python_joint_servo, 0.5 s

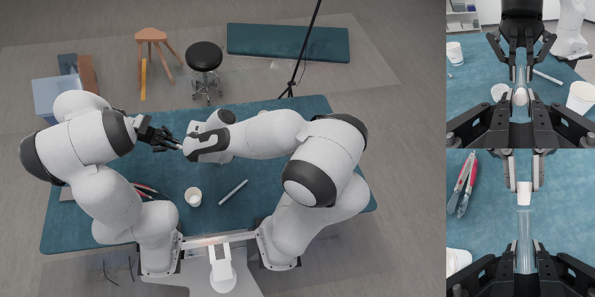R joints 64 -7 -18 -154 44 165 -116, 334 89 169, 10 41 -91, 97 -24 -1, 19. L joints 7 5 12 -143 -51 94 108, 357 176 198, -21 -88 -42, -97 23 0, 18. Camera -164 -9 1095, 48 -2 -88, -5 -100 0
right.servo_j([1.114, -0.125, -0.306, -2.696, 0.769, 2.880, -2.028])
right.gripper.move(0.019)
left.servo_j([0.130, 0.079, 0.210, -2.488, -0.882, 1.649, 1.882])
left.gripper.move(0.018)

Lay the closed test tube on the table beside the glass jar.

right.servo_j([1.113, -0.124, -0.307, -2.694, 0.767, 2.879, -2.028])
right.gripper.move(0.000)
left.servo_j([0.123, 0.080, 0.198, -2.499, -0.897, 1.665, 1.882])
left.gripper.move(0.000)
